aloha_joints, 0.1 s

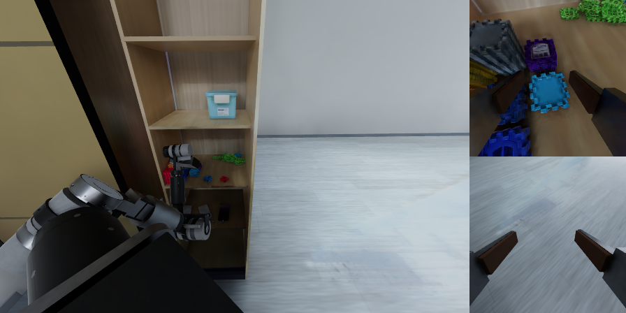R joints 111 -76 -85 -78 17 52 -8, 703 -486 -210, 75 -1 -66, -2 -100 0, 74. L joints -120 -87 60 -119 8 101 11, 592 776 51, 62 32 -72, 46 -89 0, 56. Torso joints 494. Base. Head 40 29. Camera 113 35 584, 67 57 -48, 64 -77 -1
[-2.091, -1.511, 1.040, -2.071, 0.141, 1.771, 0.187, 0.75, 1.930, -1.331, -1.487, -1.358, 0.303, 0.901, -0.142, 1.00, 0.494, 0.000, 0.000, 0.000, 0.698, 0.499]

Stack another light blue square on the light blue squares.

[-2.106, -1.505, 1.048, -2.076, 0.146, 1.791, 0.186, 0.74, 1.930, -1.331, -1.487, -1.358, 0.303, 0.901, -0.142, 1.00, 0.494, 0.000, 0.000, 0.000, 0.698, 0.499]
